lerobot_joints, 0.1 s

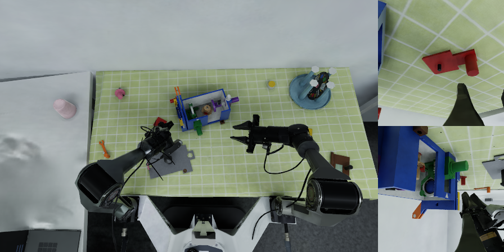R joints -2 86 -36 75 61 49, 262 -128 149, 23 83 -51, -97 24 -3, 33. L joints -39 94 -49 40 48 74, 295 192 79, 39 31 -86, -62 79 0, 39. Camera -4 -1 999, 33 5 -94, 0 -100 -6
{"right_j1.pos": -2.3, "right_j2.pos": 86.2, "right_j3.pos": -36.1, "right_j4.pos": 75.0, "right_j5.pos": 60.7, "right_j6.pos": 48.7, "right_grip.pos": 33, "left_j1.pos": -39.5, "left_j2.pos": 93.6, "left_j3.pos": -49.1, "left_j4.pos": 40.2, "left_j5.pos": 48.4, "left_j6.pos": 74.0, "left_grip.pos": 39}

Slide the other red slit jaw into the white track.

{"right_j1.pos": -2.3, "right_j2.pos": 86.2, "right_j3.pos": -36.1, "right_j4.pos": 75.0, "right_j5.pos": 60.7, "right_j6.pos": 48.7, "right_grip.pos": 33, "left_j1.pos": -39.4, "left_j2.pos": 94.1, "left_j3.pos": -49.1, "left_j4.pos": 40.5, "left_j5.pos": 48.3, "left_j6.pos": 73.7, "left_grip.pos": 40}
